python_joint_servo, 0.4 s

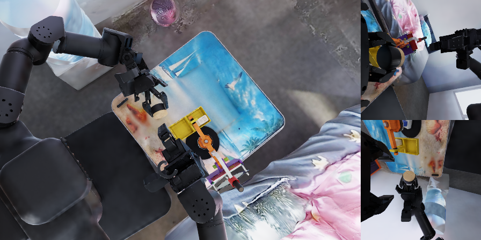R joints -66 -68 79 -130 28 -24 36, 339 -58 366, 20 69 -69, -12 72 68, 77. L joints -50 46 -94 -75 40 -47 -47, 367 40 252, -19 -96 -19, -90 25 -35, 53. Camera 313 -153 1497, 7 9 -99, 78 -62 0
right.servo_j([-1.156, -1.194, 1.378, -2.277, 0.497, -0.422, 0.630])
right.gripper.move(0.077)
left.servo_j([-0.877, 0.799, -1.633, -1.307, 0.703, -0.820, -0.828])
left.gripper.move(0.053)

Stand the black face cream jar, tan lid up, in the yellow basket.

right.gripper.move(0.078)
left.servo_j([-0.816, 0.742, -1.611, -1.254, 0.820, -0.913, -0.873])
left.gripper.move(0.011)
